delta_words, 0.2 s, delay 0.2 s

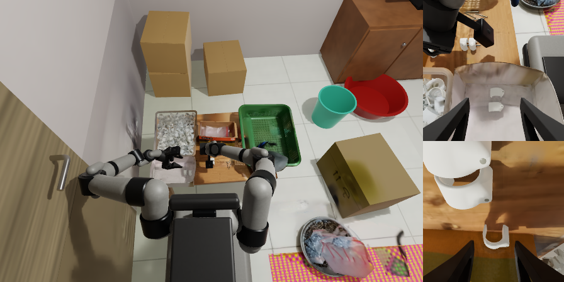R -11 1259 684, -2 87 50, -100 0 -3, 41. L -158 1149 542, 75 66 1, 1 0 -100, 52. Camera 1292, 0 86 50, 100 0 0

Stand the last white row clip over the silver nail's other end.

R left 2 down 12 away 5 tipaway 0 open 1 L right 0
